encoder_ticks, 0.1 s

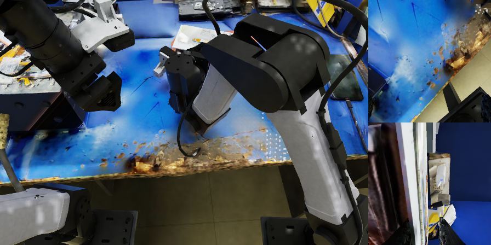R joints 44 133 56 69 58 -82, 442 -3 63, 97 -25 -6, 5 -4 100, 25. L joints -8 67 72 -84 10 36, 195 179 199, 16 -19 -97, -71 -71 2, 94. Camera -78 14 539, 53 4 -85, 5 -100 -2
2550,3564,2690,2837,2710,1120,25,1961,2807,2866,1092,2156,2456,94

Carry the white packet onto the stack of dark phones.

2573,3555,2661,2841,2733,1128,26,1961,2807,2866,1092,2156,2456,94
